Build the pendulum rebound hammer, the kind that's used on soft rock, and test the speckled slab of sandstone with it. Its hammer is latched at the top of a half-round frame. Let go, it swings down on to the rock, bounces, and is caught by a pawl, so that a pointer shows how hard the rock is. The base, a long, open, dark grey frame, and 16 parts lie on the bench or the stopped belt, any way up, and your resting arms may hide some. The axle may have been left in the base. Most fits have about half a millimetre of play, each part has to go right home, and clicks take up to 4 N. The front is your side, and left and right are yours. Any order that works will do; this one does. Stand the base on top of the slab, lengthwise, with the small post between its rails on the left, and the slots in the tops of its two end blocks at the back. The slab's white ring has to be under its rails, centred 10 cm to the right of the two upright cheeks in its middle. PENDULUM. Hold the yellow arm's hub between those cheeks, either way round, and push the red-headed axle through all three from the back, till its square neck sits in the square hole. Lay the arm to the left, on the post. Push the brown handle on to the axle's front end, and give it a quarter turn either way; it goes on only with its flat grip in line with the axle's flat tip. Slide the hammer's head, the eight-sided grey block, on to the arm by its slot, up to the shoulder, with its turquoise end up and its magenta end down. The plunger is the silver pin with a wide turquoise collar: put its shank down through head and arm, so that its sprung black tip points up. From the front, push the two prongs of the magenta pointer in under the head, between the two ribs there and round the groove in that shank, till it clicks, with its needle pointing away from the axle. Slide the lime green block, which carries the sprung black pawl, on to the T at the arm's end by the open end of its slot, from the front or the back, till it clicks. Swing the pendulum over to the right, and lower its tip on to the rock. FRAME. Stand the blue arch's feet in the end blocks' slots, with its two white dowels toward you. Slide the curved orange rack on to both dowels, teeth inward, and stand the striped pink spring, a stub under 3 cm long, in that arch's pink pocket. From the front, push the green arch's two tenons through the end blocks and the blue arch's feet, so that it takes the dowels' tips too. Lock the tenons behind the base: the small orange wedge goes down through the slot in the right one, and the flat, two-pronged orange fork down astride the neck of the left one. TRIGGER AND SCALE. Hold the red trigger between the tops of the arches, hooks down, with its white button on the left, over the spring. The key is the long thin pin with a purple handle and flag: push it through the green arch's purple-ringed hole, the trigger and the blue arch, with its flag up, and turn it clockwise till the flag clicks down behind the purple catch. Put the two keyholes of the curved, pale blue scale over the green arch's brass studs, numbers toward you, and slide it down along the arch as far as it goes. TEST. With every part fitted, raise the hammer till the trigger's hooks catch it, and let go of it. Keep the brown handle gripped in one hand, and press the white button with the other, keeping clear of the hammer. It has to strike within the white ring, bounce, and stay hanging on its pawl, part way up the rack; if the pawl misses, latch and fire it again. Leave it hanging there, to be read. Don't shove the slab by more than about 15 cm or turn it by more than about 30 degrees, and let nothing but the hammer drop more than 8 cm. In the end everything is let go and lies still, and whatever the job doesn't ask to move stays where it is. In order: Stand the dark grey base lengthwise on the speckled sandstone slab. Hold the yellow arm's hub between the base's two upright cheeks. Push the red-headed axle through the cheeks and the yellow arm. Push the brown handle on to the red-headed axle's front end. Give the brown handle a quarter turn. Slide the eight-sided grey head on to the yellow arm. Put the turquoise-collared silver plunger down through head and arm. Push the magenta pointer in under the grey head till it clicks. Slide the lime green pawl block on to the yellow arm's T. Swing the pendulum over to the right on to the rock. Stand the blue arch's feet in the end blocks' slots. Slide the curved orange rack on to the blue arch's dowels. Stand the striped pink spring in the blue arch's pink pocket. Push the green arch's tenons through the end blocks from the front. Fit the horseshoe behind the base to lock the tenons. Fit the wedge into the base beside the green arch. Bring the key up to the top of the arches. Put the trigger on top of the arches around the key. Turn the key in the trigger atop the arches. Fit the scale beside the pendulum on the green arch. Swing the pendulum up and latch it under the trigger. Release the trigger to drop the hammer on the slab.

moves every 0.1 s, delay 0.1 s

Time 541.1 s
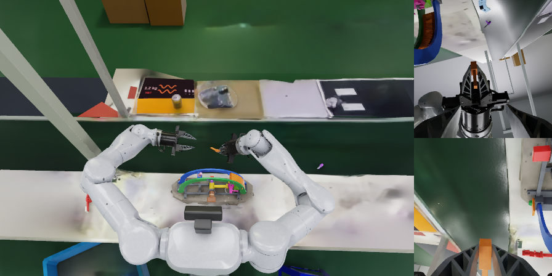C557 R506756400438575524482516403009e596726326 L481744404597521492513478597040e397696342

R491495505502498501492e497494506
R491496505e498494506
R494496504502499500492
R494496504
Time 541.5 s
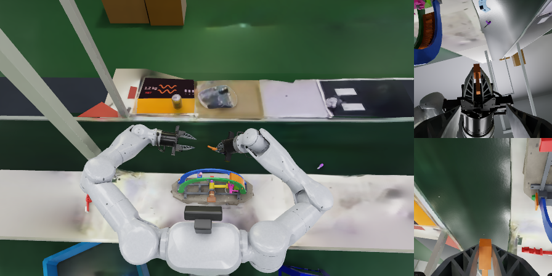C557 R503755401437573524483518403009e595725328 L481744404597521492513478597040e397696342

R494497503502499501492
R495497503
R495497503501499500492
R495497503
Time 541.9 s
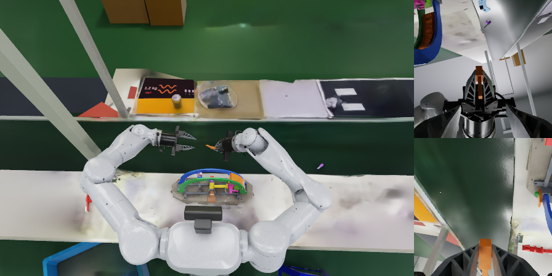C557 R502754402436573525484520403009e594725329 L481744404597521492513478597040e397696342

R495497502501499500492
R495498502501499501492
R495497503501499501492
R495497503501499500492e499495503
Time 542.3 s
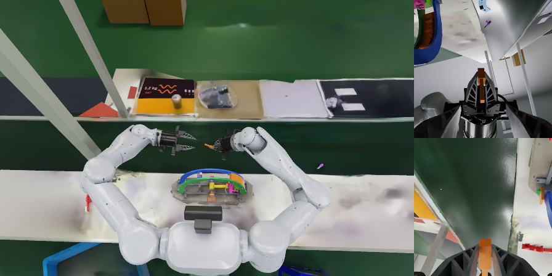C557 R500753403435572525485520403009e593725331 L481744404597521492513478597040e397696342

R495497503502499500492
R496497503
R496497503501499501492
R495497503
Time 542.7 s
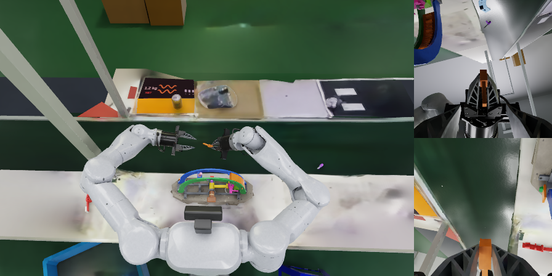C557 R498752404435571526486522403009e592724332 L481744404597521492513478597040e397696342

R497498502
R498499501
hold
hold
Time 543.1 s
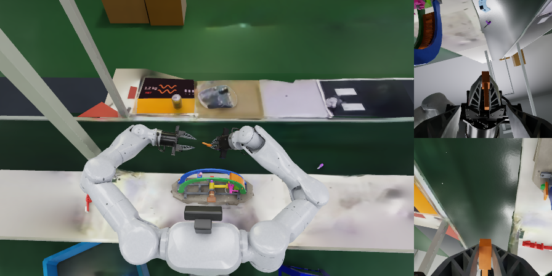C557 R497751404434571525487522403009e592724332 L481744404597521492513478597040e398696342

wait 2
L506501500500500500481
L511501500500500500481
L518501499500501500489
L520502499
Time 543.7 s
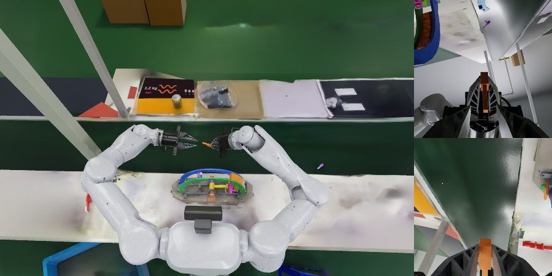C557 R497751404434571525487522403009e592724332 L485744404597521492513477597021e399696343

L515501498
L512502498
L511502499500500501500
L512503498
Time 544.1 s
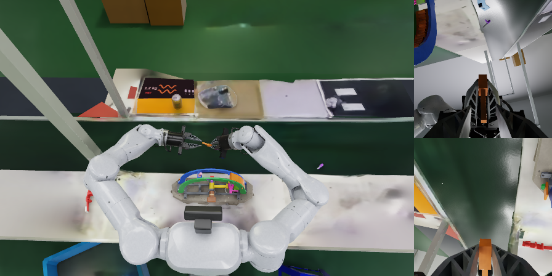C557 R497751404434571525487522403009e592724332 L490745404597522492513478597021e401696344

L510502498
L506501498
L506502499
L507502499
